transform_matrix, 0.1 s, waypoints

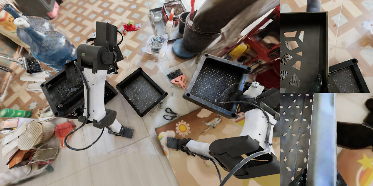R 380 -493 176, 66 -22 -72, -32 -95 0, 30. L 403 265 394, 61 35 -71, 53 -85 3, 7. Camera 89 16 777, 31 15 -94, 19 -98 -10
right matrix: 0.681 -0.324 0.656 0.380 -0.235 -0.946 -0.223 -0.493 0.693 -0.002 -0.721 0.176; gripper: 0.030
left matrix: 0.590 0.528 0.611 0.403 0.393 -0.849 0.354 0.265 0.706 0.032 -0.708 0.394; gripper: 0.007

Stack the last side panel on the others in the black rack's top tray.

right matrix: 0.678 -0.324 0.659 0.380 -0.236 -0.946 -0.222 -0.493 0.696 -0.005 -0.718 0.176; gripper: 0.000
left matrix: 0.553 0.591 0.587 0.383 0.410 -0.806 0.427 0.312 0.725 0.005 -0.688 0.404; gripper: 0.000
